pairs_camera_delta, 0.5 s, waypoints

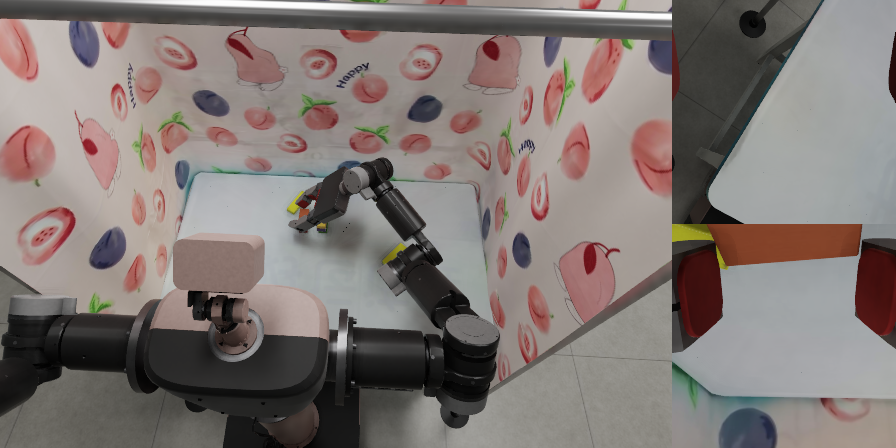R -125 -30 1394, -58 26 77, -24 85 -47, 57. L -625 28 1007, 8 -6 99, 83 -55 -10, 106. Camera 1231, 0 -53 -85

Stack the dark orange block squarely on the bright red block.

R: position x=-4 y=-2 z=+5 rotation rx=+0.1 ry=-1.4 rz=-0.3 grip=-1
